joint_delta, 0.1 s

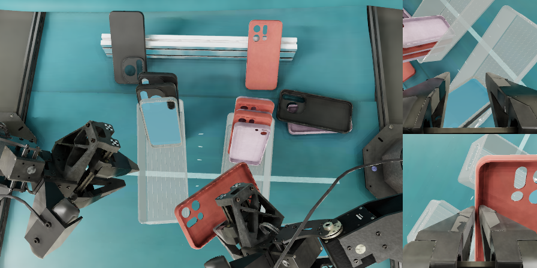R joints 29 -3 14 -24 51 4, -149 -51 220, 6 58 -81, 81 45 38, 2. L joints -18 -23 30 18 46 27, -71 104 244, 2 -64 -77, -59 62 -53, 33. Camera -158 -31 790, 28 3 -96, 4 -100 -2

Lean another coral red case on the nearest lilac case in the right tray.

R510536482448428489498 L452522459543521529501
